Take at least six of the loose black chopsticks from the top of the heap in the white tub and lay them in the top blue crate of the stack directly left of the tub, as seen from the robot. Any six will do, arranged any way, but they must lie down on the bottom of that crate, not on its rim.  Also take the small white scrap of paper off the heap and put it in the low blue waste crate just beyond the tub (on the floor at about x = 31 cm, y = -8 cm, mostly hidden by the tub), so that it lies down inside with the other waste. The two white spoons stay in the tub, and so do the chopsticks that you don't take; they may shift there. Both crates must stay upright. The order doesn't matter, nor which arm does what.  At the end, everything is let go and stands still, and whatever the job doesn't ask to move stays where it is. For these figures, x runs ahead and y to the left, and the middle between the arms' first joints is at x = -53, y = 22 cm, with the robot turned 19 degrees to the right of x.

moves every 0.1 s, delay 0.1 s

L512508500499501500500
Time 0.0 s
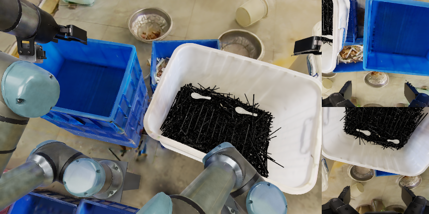C568 R593611331504588548401499510087 L427613351507589545401502512088

L524516499497502501500
L544530498495503502500
L554537498493504503500
L563544498492504503500
L564544498492505502500
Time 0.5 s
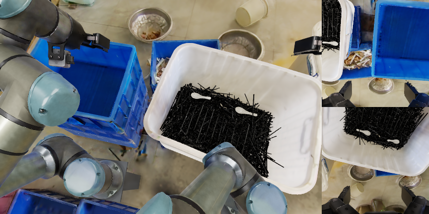C568 R593611331504588548401499510087 L446626350506592538401500516088

L565545498492505502500
L565545498492505502500
L566545497492504503500
L566545497493504503500
L566544497493505503500
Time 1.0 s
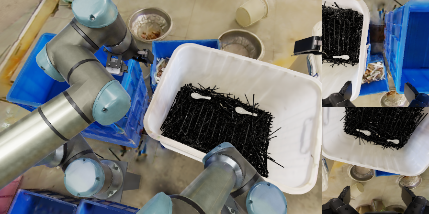C568 R593611331504588548401499510087 L472644350505596527403499522088

L565545498492505502500
L565545497492505502500
L565546498492505502500
L562549497492505503500
L559552498491505502500
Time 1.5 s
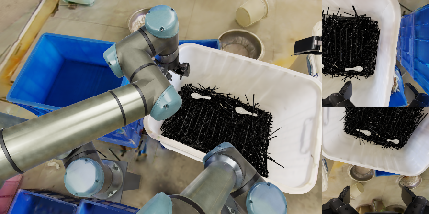C568 R593611331504588548401499510087 L504667349503599513405498531088

L553557498491505502500
L550561498491505502500
L543566498494504502500
L540568498495503502500
L532571499
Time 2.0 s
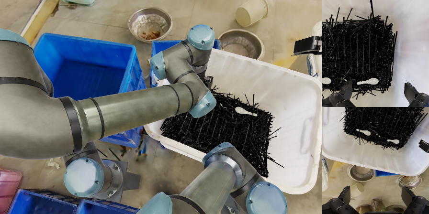C568 R593611331504588548401499510087 L524692348500600502407499537088

L527574499
L519576499
L514578499
L508579499
L504579499
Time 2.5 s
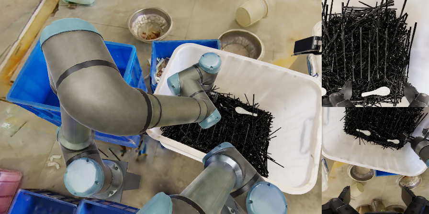C568 R593611331504588548401499510087 L535730348499600500407499538088

L501580499
L500579499
L500577499
L501574500
L501561500
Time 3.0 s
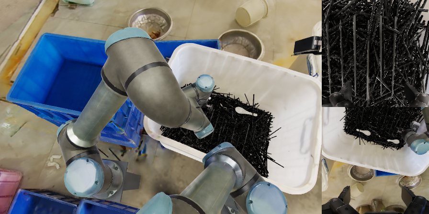C568 R593611331504588548401499510087 L535765348499600500407499538088

L501548500
L500533500
L501529500
L501517500
L501508500
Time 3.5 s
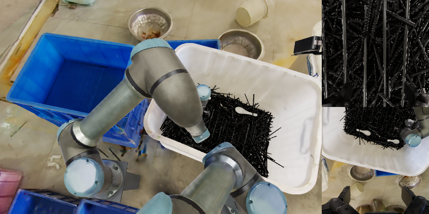C568 R593611331504588548401499510087 L535782348499600500407499538088

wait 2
L500500500
L499501500
L498501500
L497502501
L496502501
L496502501
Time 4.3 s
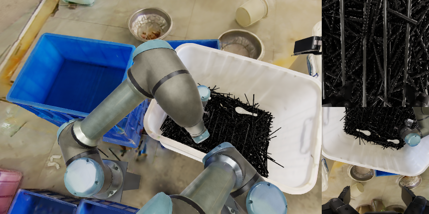C568 R593611331504588548401499510087 L534782348499600500407499538088

L496501501
L496501501
L496501501
L497502500
L496502501
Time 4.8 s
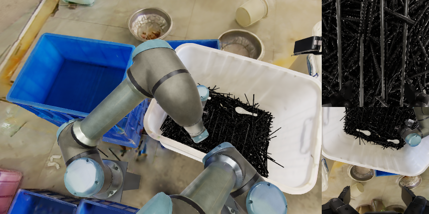C568 R593611331504588548401499510087 L533782348499600500407499538088

L496502501
L496501501
L497502500
L497502501
L497502501
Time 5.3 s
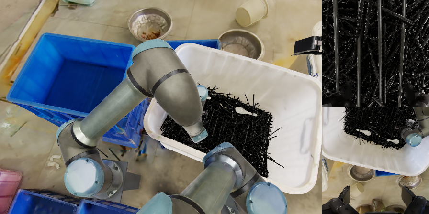C568 R593611331504588548401499510087 L532783349499600500407499538088

L498502500
L499502500
L499503500
L499503500
L500503500
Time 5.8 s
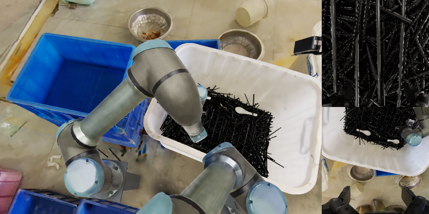C568 R593611331504588548401499510087 L532784349499600500407499538088

L500502500
L500502500
hold
L500502500
hold
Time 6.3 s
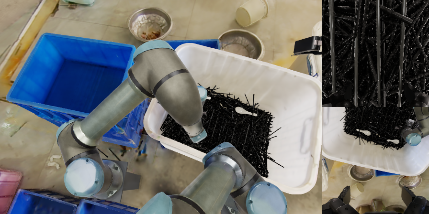C568 R593611331504588548401499510087 L532785349499600500407499538088

hold
L500501500
hold
L500501500
L500501500
hold
L500502500
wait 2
L500501500
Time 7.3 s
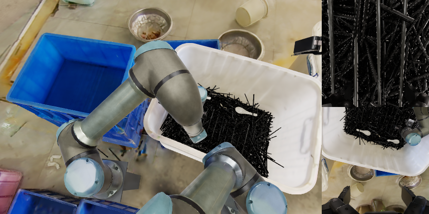C568 R593611331504588548401499510087 L532786349499600500407499538088

hold
hold
L500500500
hold
L500499500
L499498500
L499497500
L499498500
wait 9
L500499500
hold
L500497500501500500491
L500497500501500500491
L500496500501500500484
L501497500500500500492
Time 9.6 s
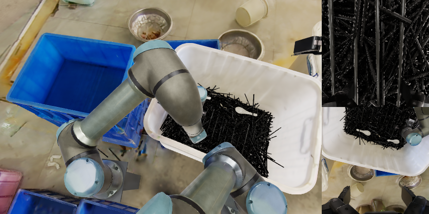C568 R593611331504588548401499510087 L531784349499600501407499538079

L501496500500500500484
L501497500500500500490
L501496500500500499478
L500497500500500500486
L500497500500500500471
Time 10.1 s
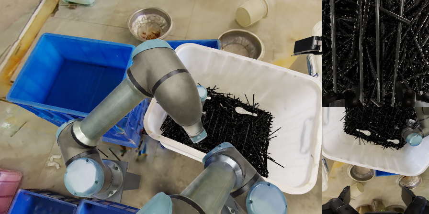C568 R593611331504588548401499510087 L532783349499600501407499538056

L500497500500500500483
L501498500500500500460
L501499500500500500466
L501500500500500500468
L501500501500500500484
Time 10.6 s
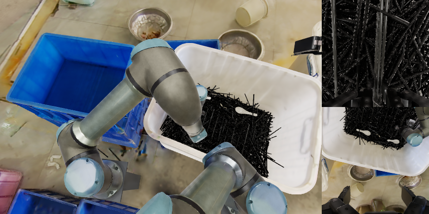C568 R593611331504588548401499510087 L531782348499600500407499538016

L501500500500500500487
L501500500500500500487
L500500500500500500487
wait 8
L500485500
L500471500
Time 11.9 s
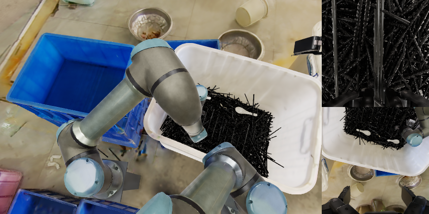C568 R593611331504588548401499510087 L532782349499600501407499538014

L499446500
L498434500
L498422501
L497421502
L497420502
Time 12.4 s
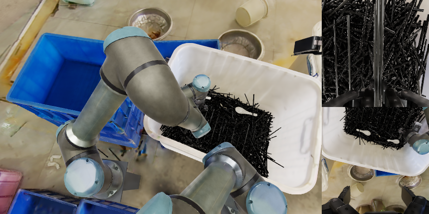C568 R593611331504588548401499510087 L531756349499600500407499538014

L497420501
L497420501
L496420501
L492420504
L488421505
